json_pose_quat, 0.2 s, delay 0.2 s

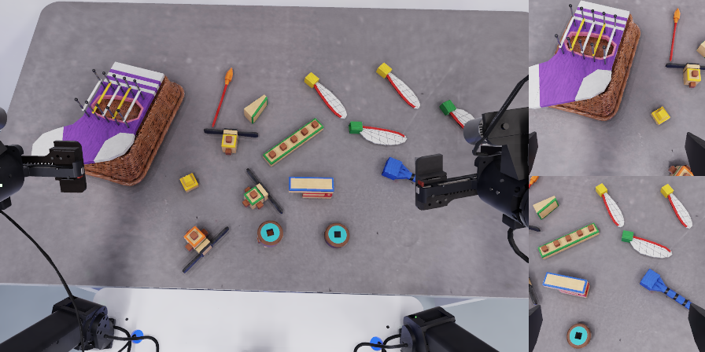R 211 -248 376, 66 15 -73, 21 -98 0, 88. L 209 279 365, 66 -1 -75, -1 -100 1, 88. Camera -12 -14 824, 39 1 -92, 3 -100 0
{"right": {"position": [0.211, -0.248, 0.376], "rotation": [0.041, -0.926, -0.099, -0.363], "gripper": 0.088}, "left": {"position": [0.209, 0.279, 0.365], "rotation": [0.004, 0.935, -0.001, 0.354], "gripper": 0.088}}

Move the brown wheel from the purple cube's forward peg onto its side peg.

{"right": {"position": [0.208, -0.209, 0.329], "rotation": [0.034, -0.946, -0.114, -0.302], "gripper": 0.078}, "left": {"position": [0.209, 0.279, 0.364], "rotation": [0.004, 0.935, -0.002, 0.354]}}
